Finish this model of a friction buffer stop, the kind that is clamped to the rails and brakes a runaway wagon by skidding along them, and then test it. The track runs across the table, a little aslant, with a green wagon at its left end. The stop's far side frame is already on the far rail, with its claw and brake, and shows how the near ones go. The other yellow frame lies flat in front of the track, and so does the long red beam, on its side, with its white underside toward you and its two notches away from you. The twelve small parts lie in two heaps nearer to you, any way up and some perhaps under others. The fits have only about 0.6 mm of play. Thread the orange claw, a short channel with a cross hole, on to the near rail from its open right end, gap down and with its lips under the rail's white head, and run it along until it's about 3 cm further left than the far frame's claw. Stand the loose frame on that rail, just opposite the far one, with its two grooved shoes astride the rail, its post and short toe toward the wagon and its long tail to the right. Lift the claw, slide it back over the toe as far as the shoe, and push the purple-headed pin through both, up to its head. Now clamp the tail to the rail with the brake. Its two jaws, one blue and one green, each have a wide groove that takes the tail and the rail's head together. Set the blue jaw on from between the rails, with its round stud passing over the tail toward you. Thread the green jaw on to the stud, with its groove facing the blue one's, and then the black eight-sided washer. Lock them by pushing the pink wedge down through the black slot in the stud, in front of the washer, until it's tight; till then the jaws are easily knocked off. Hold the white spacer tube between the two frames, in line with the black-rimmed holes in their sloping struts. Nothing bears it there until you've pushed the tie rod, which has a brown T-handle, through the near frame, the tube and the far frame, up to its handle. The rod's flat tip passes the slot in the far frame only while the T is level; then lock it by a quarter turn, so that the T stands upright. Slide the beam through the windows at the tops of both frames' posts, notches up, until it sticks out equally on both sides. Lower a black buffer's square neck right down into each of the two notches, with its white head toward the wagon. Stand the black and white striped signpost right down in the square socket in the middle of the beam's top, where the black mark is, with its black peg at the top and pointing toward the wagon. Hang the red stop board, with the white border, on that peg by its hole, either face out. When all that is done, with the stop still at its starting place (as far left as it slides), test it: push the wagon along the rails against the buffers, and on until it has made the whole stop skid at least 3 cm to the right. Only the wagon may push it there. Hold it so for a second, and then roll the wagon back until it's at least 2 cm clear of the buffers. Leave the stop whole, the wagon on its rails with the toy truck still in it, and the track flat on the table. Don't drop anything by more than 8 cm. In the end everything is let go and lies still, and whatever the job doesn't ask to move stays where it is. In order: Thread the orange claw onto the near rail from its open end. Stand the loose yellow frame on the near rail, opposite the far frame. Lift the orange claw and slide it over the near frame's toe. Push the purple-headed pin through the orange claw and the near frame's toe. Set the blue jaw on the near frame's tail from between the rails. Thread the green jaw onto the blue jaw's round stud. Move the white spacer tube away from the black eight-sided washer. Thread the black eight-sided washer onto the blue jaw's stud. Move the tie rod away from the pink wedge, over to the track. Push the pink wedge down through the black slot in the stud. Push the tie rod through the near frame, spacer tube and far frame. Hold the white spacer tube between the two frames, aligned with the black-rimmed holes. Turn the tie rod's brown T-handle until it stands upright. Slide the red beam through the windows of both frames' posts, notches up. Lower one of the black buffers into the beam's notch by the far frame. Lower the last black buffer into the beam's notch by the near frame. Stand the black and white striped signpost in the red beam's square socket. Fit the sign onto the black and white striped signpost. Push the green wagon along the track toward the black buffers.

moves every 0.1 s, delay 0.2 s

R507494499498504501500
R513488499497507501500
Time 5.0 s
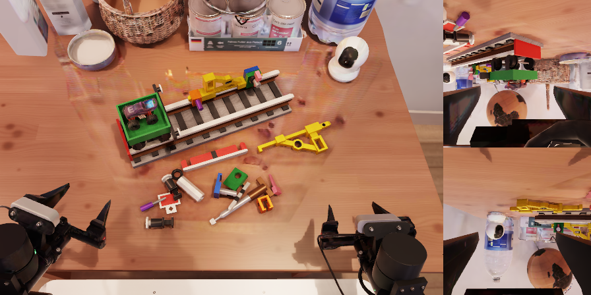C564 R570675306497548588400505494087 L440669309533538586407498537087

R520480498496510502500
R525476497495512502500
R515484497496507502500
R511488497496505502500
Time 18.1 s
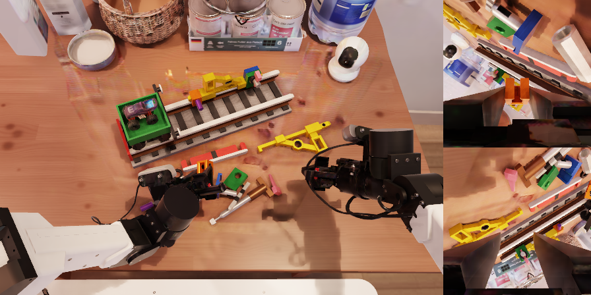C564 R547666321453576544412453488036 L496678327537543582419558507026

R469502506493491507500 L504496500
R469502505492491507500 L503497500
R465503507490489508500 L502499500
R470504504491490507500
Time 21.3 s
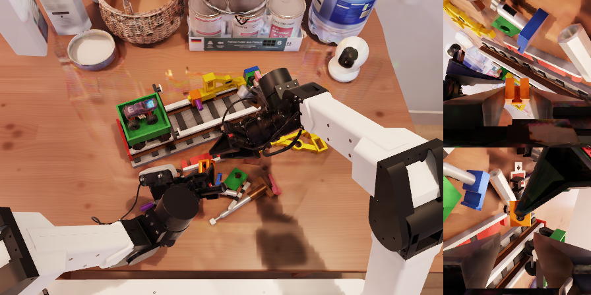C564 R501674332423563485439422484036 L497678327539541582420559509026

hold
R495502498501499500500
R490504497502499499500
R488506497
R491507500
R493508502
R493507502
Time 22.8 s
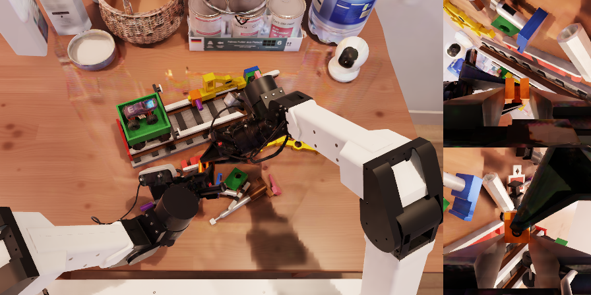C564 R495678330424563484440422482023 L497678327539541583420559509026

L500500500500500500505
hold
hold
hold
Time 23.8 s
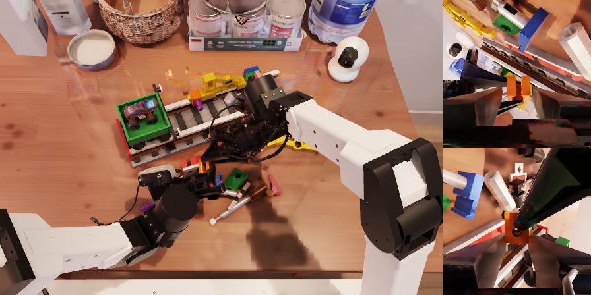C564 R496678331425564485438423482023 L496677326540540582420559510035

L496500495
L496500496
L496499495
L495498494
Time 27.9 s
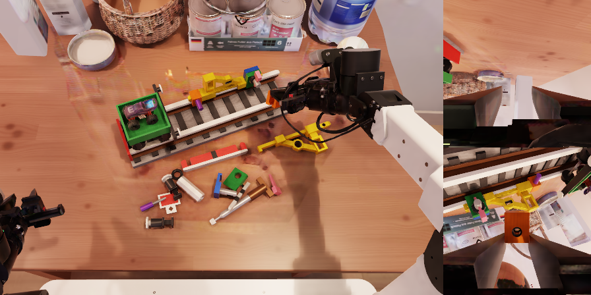C564 R532656362434554551426458448023 L413662306482558579403502476035

R525507527521510494490 L500496501
R524510527521510493490 L502496502
R525512527520511493490 L502496502
R525515526520511493490 L502496502
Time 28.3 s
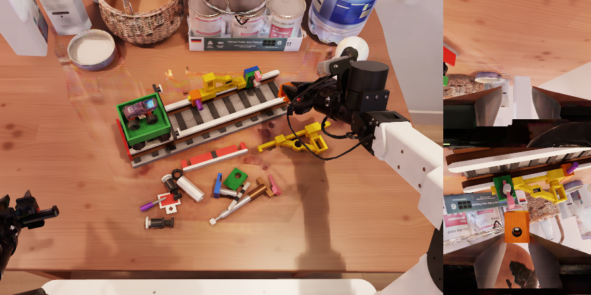C564 R541660369443545569418475448023 L411662306481558579403500477035

R525517525520511493490 L501495501
R523520524517510494490 L501496501
R520519521514508495490 L501498501
R516516517510506496490
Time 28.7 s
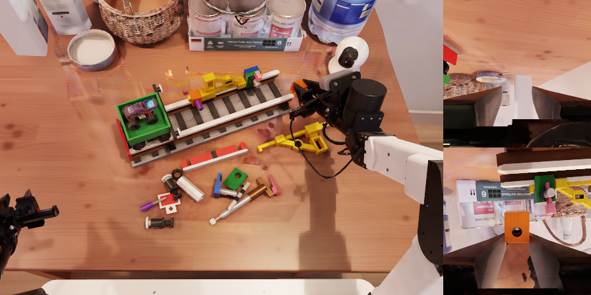C564 R549669377456533583411493455023 L411661306482558579403500477035

R511514512506504498490
R507514509504503499490
R506512508503502499490
R505509507
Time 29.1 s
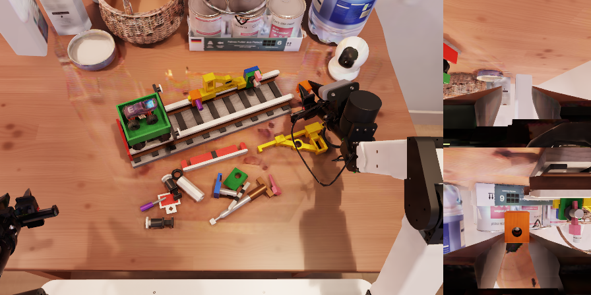C564 R554676382461527588409500460023 L411661306482558580403500478035

R504507506
R502504505
R500503503
R498504502
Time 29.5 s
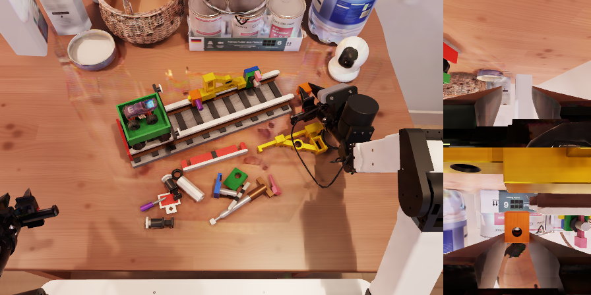C564 R555681383462526589408501460023 L411661306482558580403500478035

R496505501
R495506500
R497504501
R499504501
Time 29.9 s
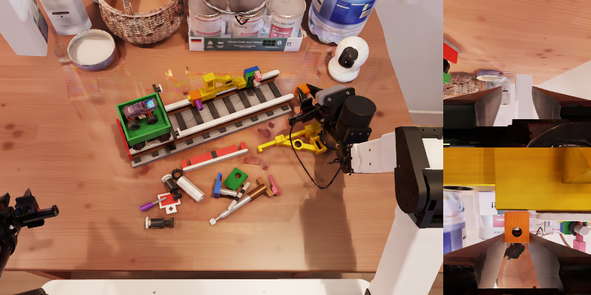C564 R554682384462525589408502460023 L411661306482557580403500478035

R501502501
hold
R501502501
R501502501
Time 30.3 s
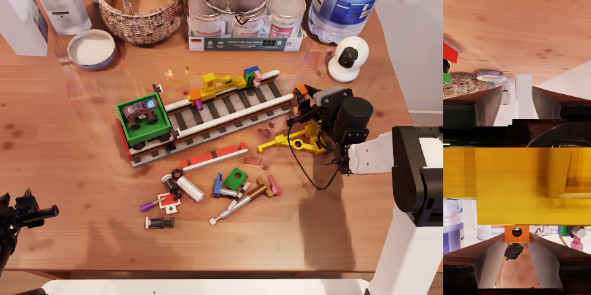C564 R554682384462525589408502460023 L411661306482557580403500478035

hold
hold
hold
R498502500
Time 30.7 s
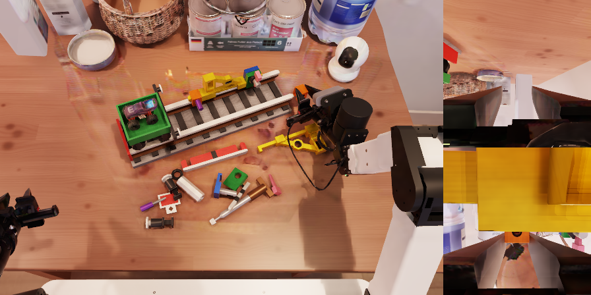C564 R554683384463525589408503461023 L411661306482557580403500478035

R495503500
R493502499
R493500498
R496499498
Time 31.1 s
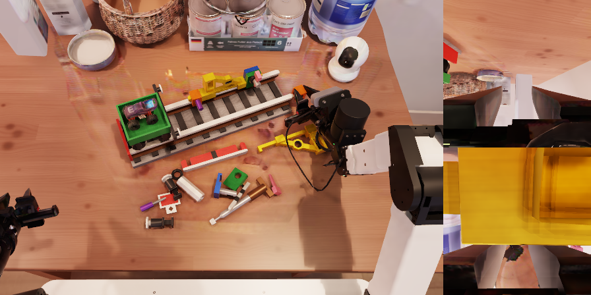C564 R553684384463525589408503461023 L411661306482557580403500478035

R496499498
R495498498
R495497499
R495497498
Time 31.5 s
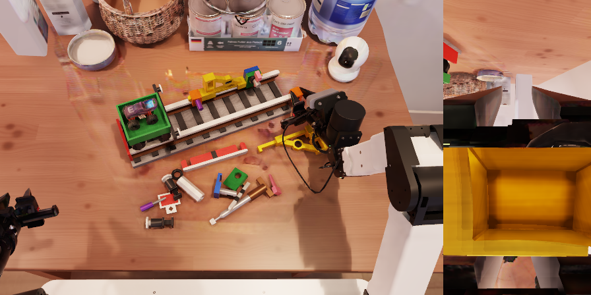C564 R551684383463526589408502461023 L411661306482557580403500478035

R495497497
R496497498
R498498499
hold
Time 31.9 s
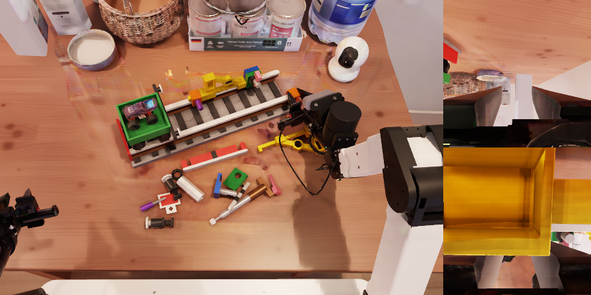C564 R549684382463525589408503461023 L411661306482557580403500478035

R500498500
R500498500
hold
hold
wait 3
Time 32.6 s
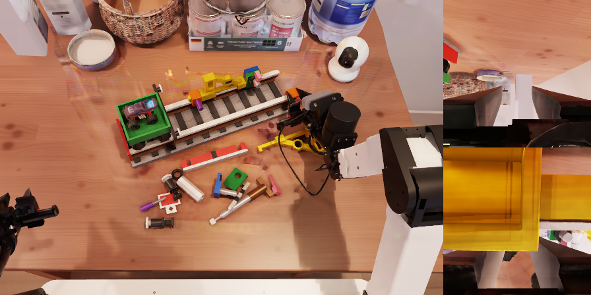C564 R548684382463525589408503461023 L411661306482557580403500478035

hold
R491501496
R482501492
R473501488
R472500488
R472500488
R473500488
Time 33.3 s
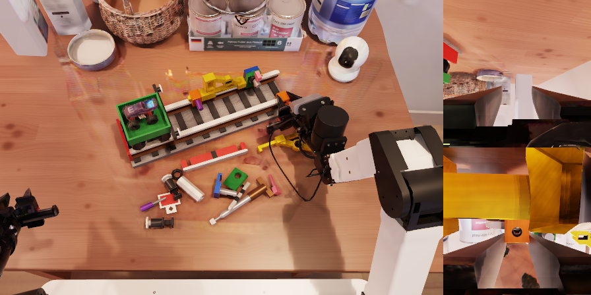C564 R541684379462525589408503461023 L411661306482557580403500478035

R473499488
R473499488
R472499488500501501490
R472499488
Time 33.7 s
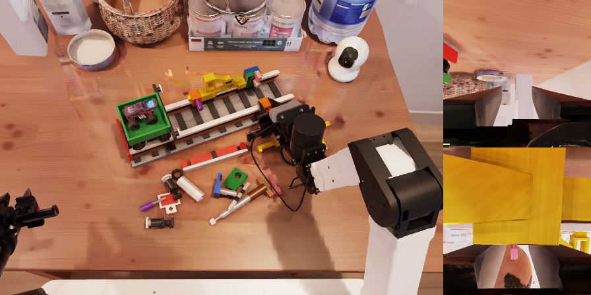C564 R529684374462525589408503460023 L411661306482557580403500478035

R472499488
R473500488
R472500488
R472501488
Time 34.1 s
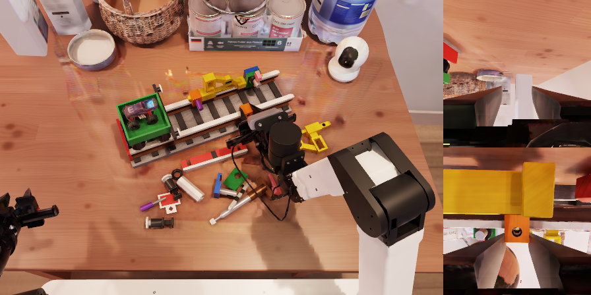C564 R518684369463525589408503461023 L411661306482557580403500478035

R472502488499500501490
R471503488
R471503488
R471502488
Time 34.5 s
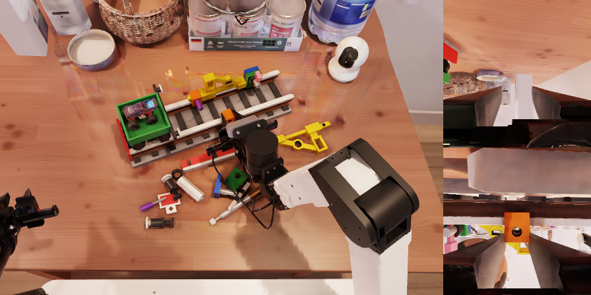C564 R507683364462524589408502461023 L411661306482557580403500478035

R482502492
R485502494
R485503494
R483502493
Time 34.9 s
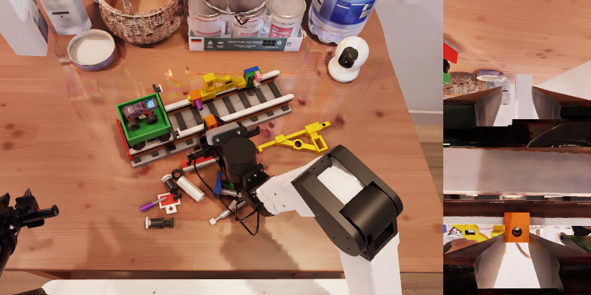C564 R497683361462524589408502460023 L411661306482557580403500478035

R488502495
R491503496
R492503497
R492503497
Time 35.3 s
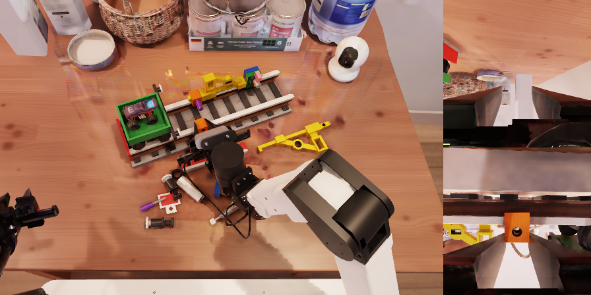C564 R492683358462524589408502460023 L411661306482557580403500478035

R492503497
R493503497
R496506498
R498508499
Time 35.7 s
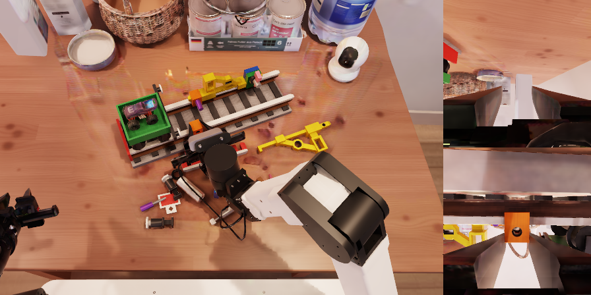C564 R489683357462524589408502460023 L411661306482557580403500478035

R499507500
R499505500
R499503500
R500503500
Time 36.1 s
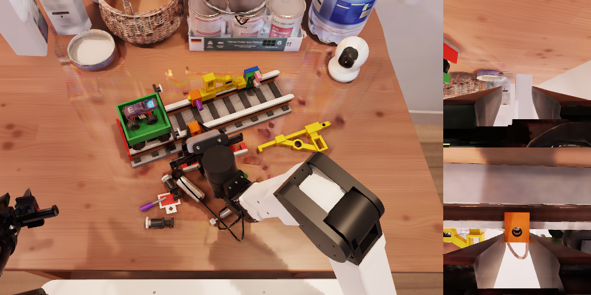C564 R488684357462524589408502460023 L411661306482557580403500478035

R499503500
R500502500
hold
hold
hold
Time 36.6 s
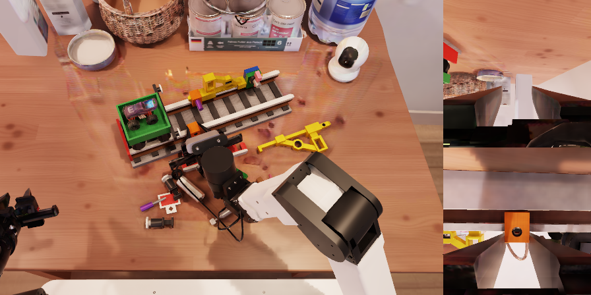C564 R488685357462524589408502460023 L411661306482557580403500478035

R500501500499500500514
R500501500499500500509
R500500500499500500505
hold
hold
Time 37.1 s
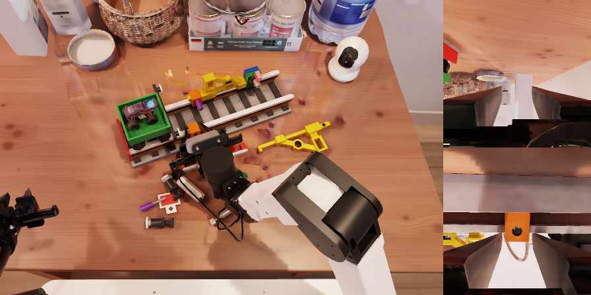C564 R488685357462525589408502460033 L411661306482557580403500478035

hold
hold
hold
R503497494
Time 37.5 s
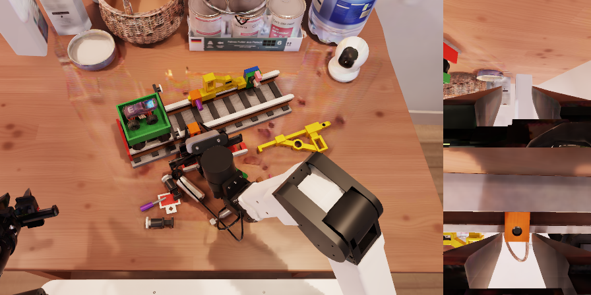C564 R488685357462526589408502461032 L411661306482557580403500478035

R506496488501500500500
R507493484
R508491483
R513489487498502504500
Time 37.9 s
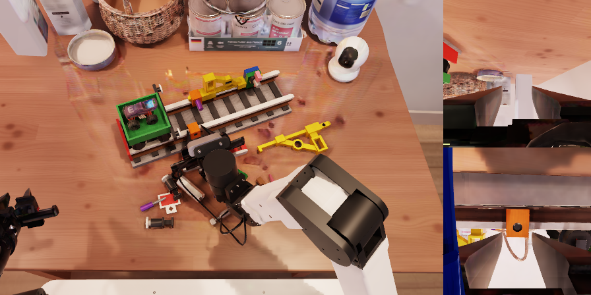C564 R490684354462526589408502460032 L411661306482557580403500478035

R516490491493503506500
R519494494488505509500
R520498494484506511500
R521501494482506511500
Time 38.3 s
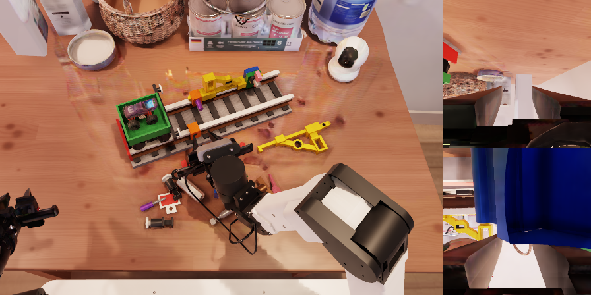C564 R494680349463528588407496463032 L411661306482557580403500478035

R521502496482506511500
R522504497483507511500
R521505497483508512500
R521504497483508512508
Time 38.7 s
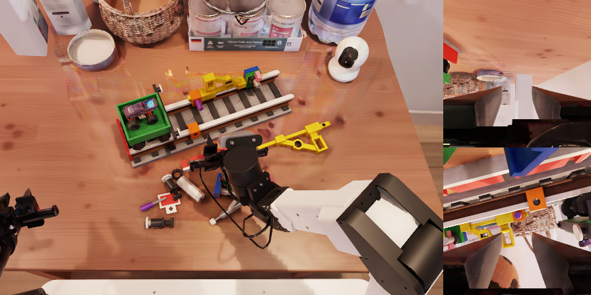C564 R502679347465541585407475473032 L411661306482557580403500478035

R521503497483508512508
R522503498483509511505
R521504498484509511500
R521503499484510511500
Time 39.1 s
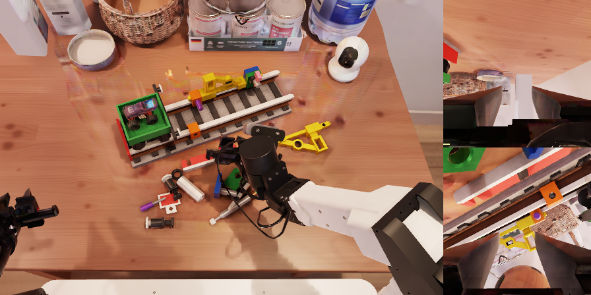C564 R510679346467552579410457491039 L411661306482557580403500478035

R520501500485510511500
R520501500485510511500
R519502500485511511500
R519502500485511511500
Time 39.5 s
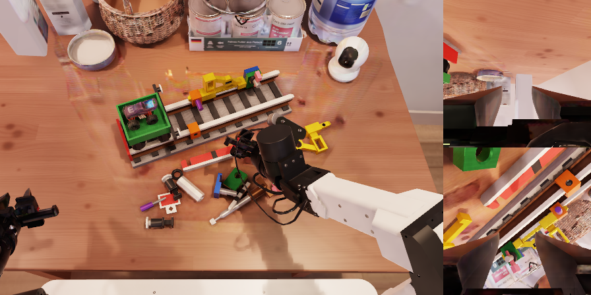C564 R518680346469563571418445512040 L411661306482557580403500478035

R519501500485511511500
R519501500486512511500
R519502500486512510500
R519502500486512510500
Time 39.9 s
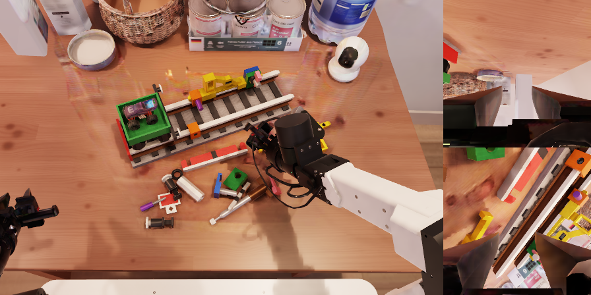C564 R526681346469571563430438535040 L411661306482557580403500478035

R518501500486512510500
R517501500486513510500
R517501501486513510500
R517503500486513510500
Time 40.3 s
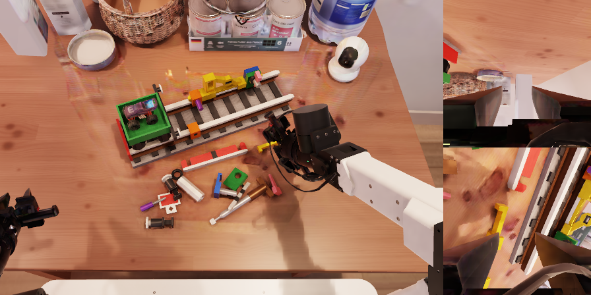C564 R533681345469577555446438556040 L411661306482557580403500478035

R517504500486513510500
R517504500486513510500
R516503500486513509500
R515503499486514509500
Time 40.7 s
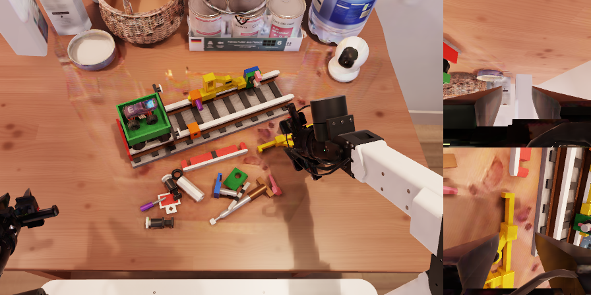C564 R539682346467582547465443574040 L411661306482557580403500478035

R515504499486514509500
R515505499486514509500
R514504500486514509500
R513504500486514509500
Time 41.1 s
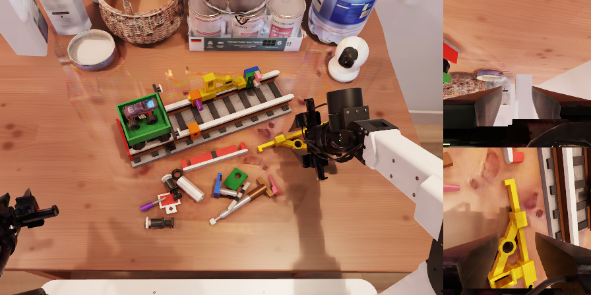C564 R545683346465585539487454588040 L411661306482557580403500478035

R512505499486514509500
R511506499486514509500
R511506499486514509500
R509506500486515509500
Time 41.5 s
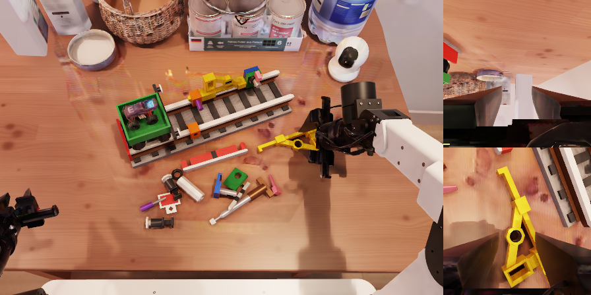C564 R549684346461586532508469595040 L411661306482557580403500478035

R508507500486515509500
R505508500486514508500
R504508499487513508500
R502506498491509505500
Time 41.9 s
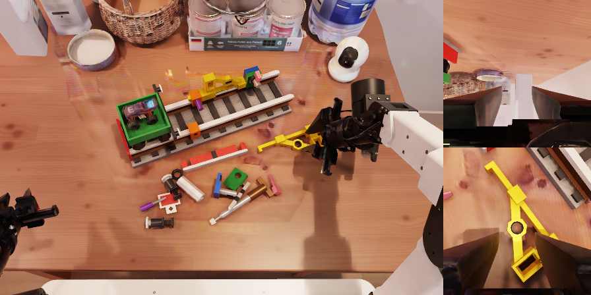C564 R553686347456586526529486595040 L411661306482557580403500478035

R500506499495504503500
R498506500
R497507501
R497507501
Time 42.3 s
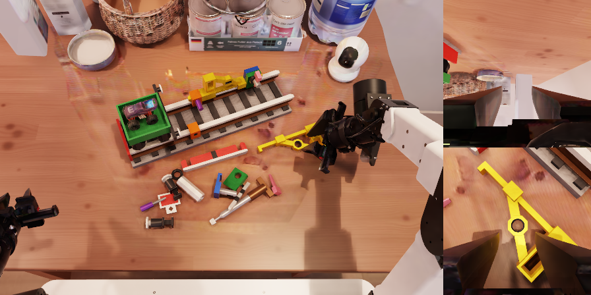C564 R553688347453586523538496592040 L411661306482557580403500478035

R498505500
R499503499
R500502498
R500503497
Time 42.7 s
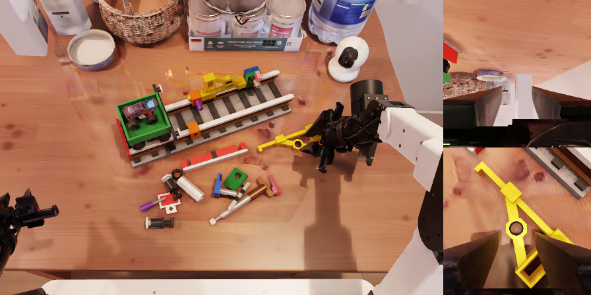C564 R552689348453585523538496592040 L411661306482557580403500478035

R500503497
R500502498
R500502498
R500501499
hold
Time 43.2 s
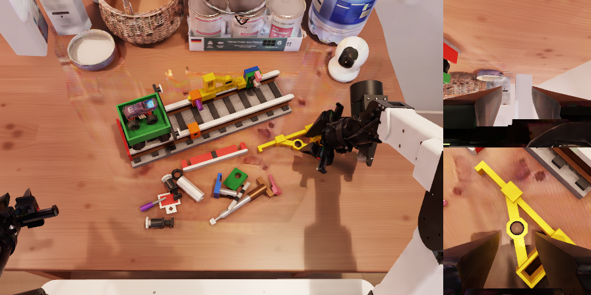C564 R552690348453585523538497592040 L411661306482557580403500478035

hold
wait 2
R496503502
R493506505500501501500
R492508506
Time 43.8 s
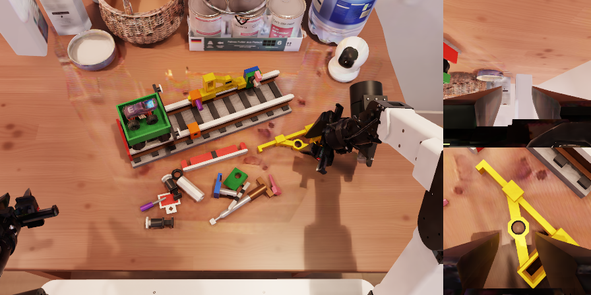C564 R552690347453586522538498592040 L411661306482557580403500478035

R494508506
R495507504
R496507503
R498505502501500499473
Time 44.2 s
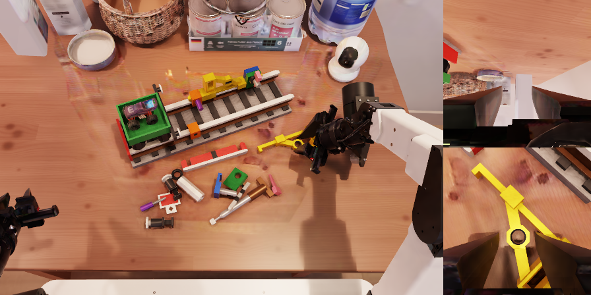C564 R549693349452585522539498592040 L411661306482557580403500478035

R499503501501500499473
R500501501501500499485
R501501500500500499488
R501501500500500499488
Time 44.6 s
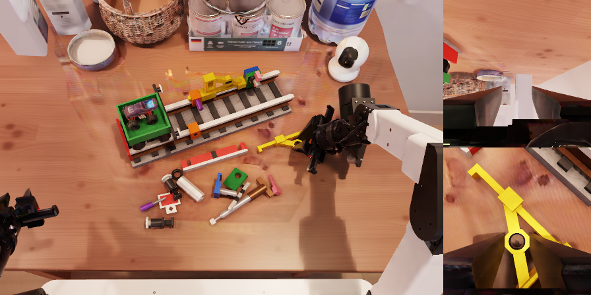C564 R549695349452585522539498592026 L411661306482557580403500478035

R500501500500500500488
R500493500
R501486500
R500479500
R499473503
R499476503
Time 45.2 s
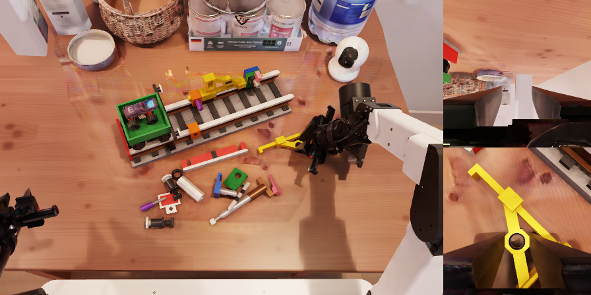C564 R549693348453586520539499592026 L411661306482557580403500478035

R499482501
R499488501
R499492502
R499493503
